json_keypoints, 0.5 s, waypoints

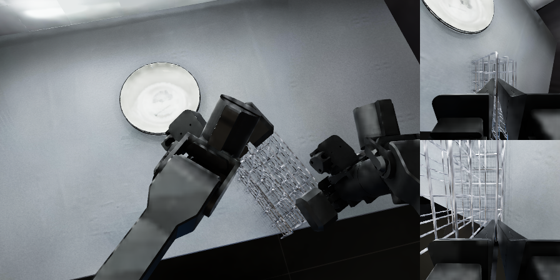R 256 -246 78, 10 22 -97, 38 -91 -16, 1. L 368 -79 145, 49 -30 -82, 34 -80 49, 2. Camera 155 -1 753, 35 -8 -93, -22 -98 0
{"right": {"points": [243.6, -271.9, 194.8, 251.8, -236.3, 80.0, 259.7, -255.1, 76.6]}, "left": {"points": [310.1, -43.2, 243.6, 372.2, -88.2, 150.6, 364.7, -70.5, 139.7]}}

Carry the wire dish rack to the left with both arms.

{"right": {"points": [242.8, -272.3, 267.7, 251.0, -236.4, 153.1, 258.8, -254.5, 149.7]}, "left": {"points": [309.0, -42.7, 316.6, 371.2, -86.8, 223.4, 364.3, -70.9, 213.4]}}
